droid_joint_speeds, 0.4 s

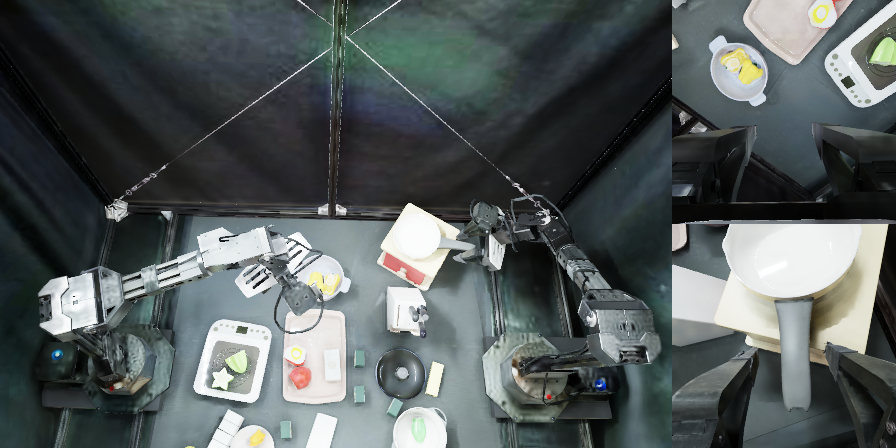R joints -90 -7 42 55 60 -103, 283 -308 143, 10 71 -69, 96 -24 -11, 51. L joints 19 3 -13 4 94 68, 150 110 282, 9 -4 -99, -64 76 -9, 46. Camera -207 8 1260, 44 -1 -90, 2 -100 2

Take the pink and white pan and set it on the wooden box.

[-0.23, -0.26, -0.28, -0.23, 0.50, 0.32, 0.26, 0.00, 0.00, 0.00, 0.00, 0.00, 0.00, 0.35]
